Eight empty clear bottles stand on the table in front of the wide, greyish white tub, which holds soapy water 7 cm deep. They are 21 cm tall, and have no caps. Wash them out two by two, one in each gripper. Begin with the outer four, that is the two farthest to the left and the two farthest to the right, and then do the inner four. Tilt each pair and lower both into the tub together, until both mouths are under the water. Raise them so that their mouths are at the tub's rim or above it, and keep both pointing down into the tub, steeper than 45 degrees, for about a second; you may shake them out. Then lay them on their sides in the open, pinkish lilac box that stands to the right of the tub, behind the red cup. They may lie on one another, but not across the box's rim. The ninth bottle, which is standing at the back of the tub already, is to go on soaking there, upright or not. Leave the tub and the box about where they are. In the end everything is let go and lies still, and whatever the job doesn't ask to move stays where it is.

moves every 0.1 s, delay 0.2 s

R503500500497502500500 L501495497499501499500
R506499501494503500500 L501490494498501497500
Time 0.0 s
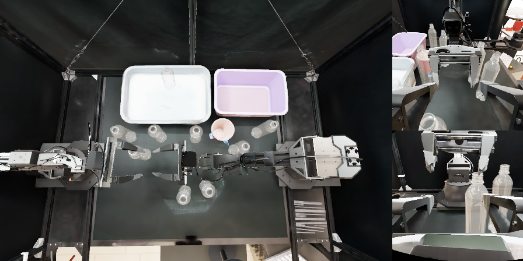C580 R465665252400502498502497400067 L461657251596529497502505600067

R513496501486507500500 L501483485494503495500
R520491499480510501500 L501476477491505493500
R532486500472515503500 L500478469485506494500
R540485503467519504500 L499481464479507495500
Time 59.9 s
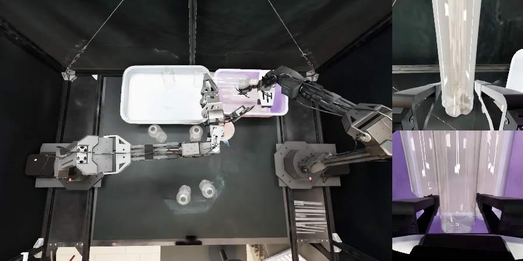C580 R575701325505600500498500400050 L510641321494500600501400500050

R500499500500500500507
hold
hold
hold
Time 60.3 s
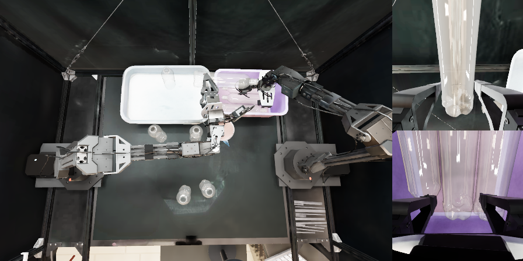C580 R575701325506600500498500400059 L510641321494500600501400500050

hold
hold
R502494500
R505489500
R510475501
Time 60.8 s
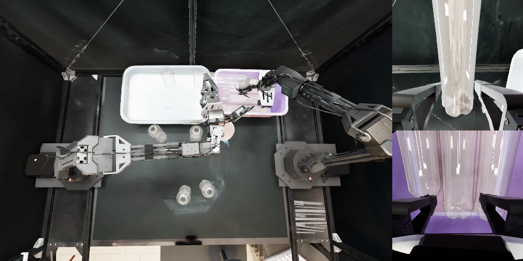C580 R575701325506600500498500400059 L510641321494500600501400500050

R513463502502499501500
R514460503499510501500
R512463502496522501500
R506461499492532502500
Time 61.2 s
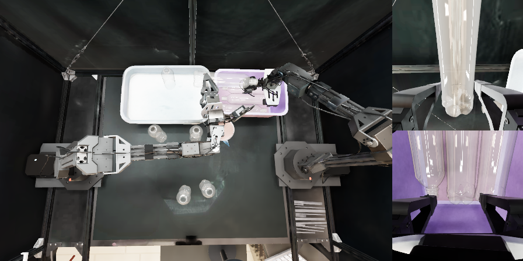C580 R579696324507600498499499400059 L510641321494500600501400500050

R499456498491535503500
R488446496493528504500
R480439494495520505500
R471432492501503504500
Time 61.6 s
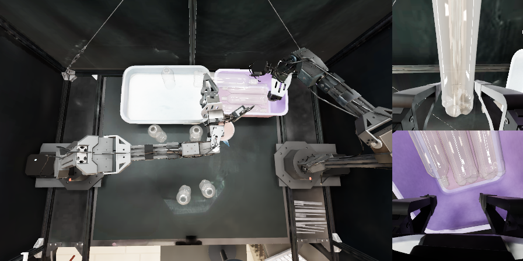C580 R582682323503599486461488409059 L510642321494500600501400500050

R466428490507489503500
R458428488512476501500
R455429488516470500500
R450443492517470500500
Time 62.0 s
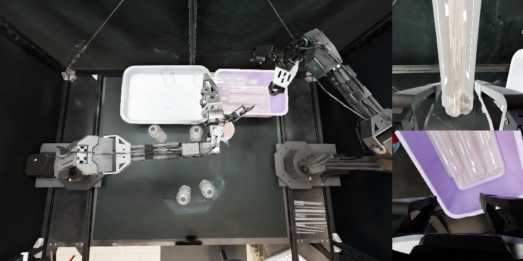C580 R575664321500599484455486412059 L510642321494500600501400500050

R447454496516473501500
R446475500512481502500
R447491502508488502500
R456502503505494501500
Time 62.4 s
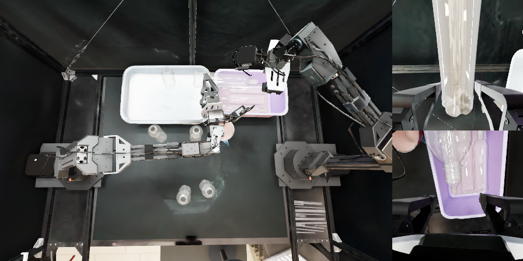C580 R559644317502600502488502401059 L510642321494500600501400500050

R463505503503498501500
R468506503
R470505503
R475503502
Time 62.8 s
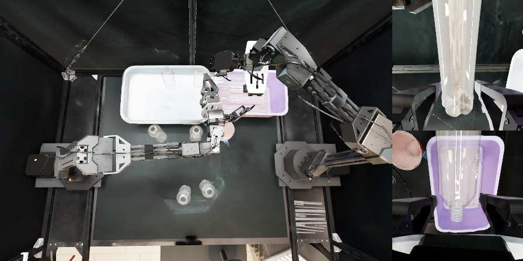C580 R543644317502600508498508400059 L510642321494500600501400500050

R480501501
R487498500
R492496500
R495496500
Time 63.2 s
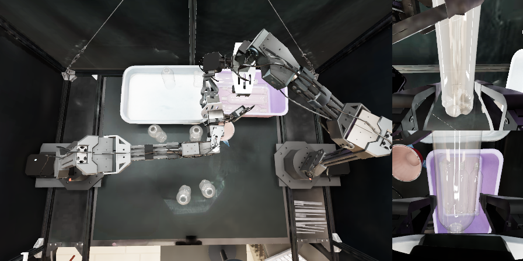C580 R536647318503600508498508400059 L510642321494500600501400500050

R495496500
R495495499
R496495499
R496496499
R498497500
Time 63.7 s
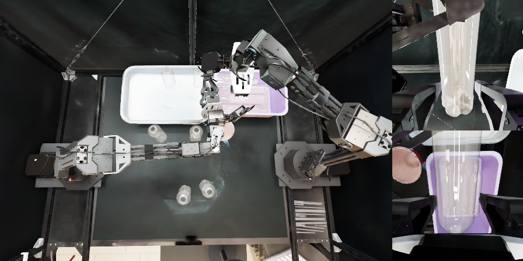C580 R535647318502600508498508400059 L510642321494500600501400500050

R499498500
hold
hold
hold
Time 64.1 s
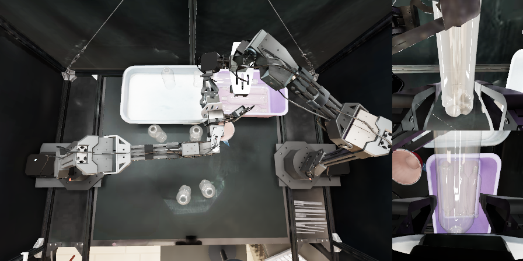C580 R534646318501600509498509400059 L510642321494500600501400500050

R501499500500500500466
R500500500500500500466
R500499500500500500476
R501499500500500500476
R501499501500500500476
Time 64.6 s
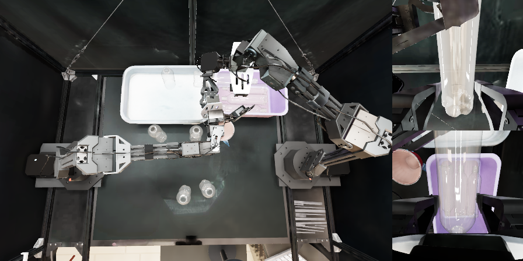C580 R534646318501600509498509400049 L510641321494500600501400500050

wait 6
L500501500499500500517
L500501500499500500517
L500500500500500500514
hold
hold
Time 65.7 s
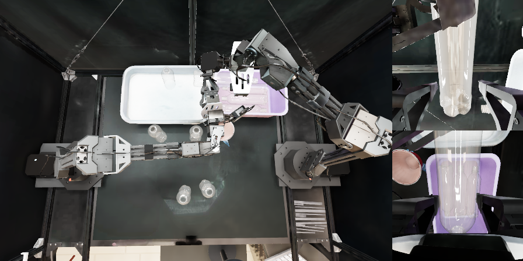C580 R534645318501600509498509400049 L510642321494501600501400501065

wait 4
R505501499 L496500500
R511501499 L492500500
R525502499 L480499501
R537501500 L470496501
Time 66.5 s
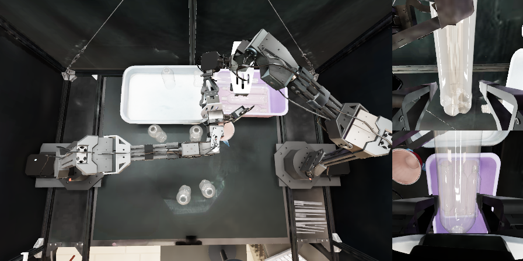C580 R535646318501600509499509400049 L510642321494500600502400500066

R546516506 L459494502
R549531512500501500490 L453495502
R547548518501502499490 L454493503
R544558521 L458492503
